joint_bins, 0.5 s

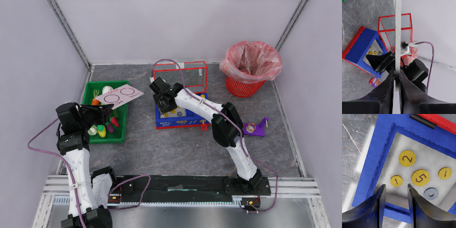R joints 48 128 112 -48 9 17, 351 65 86, 39 22 -89, 48 -88 0, 31. L joints 21 43 47 -33 30 -73, 263 279 269, 88 -22 -42, 40 -11 91, 6. Camera -159 7 949, 49 3 -87, 1 -100 -3

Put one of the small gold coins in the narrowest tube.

128 128 128 128 128 128 97 128 128 128 128 128 128 0
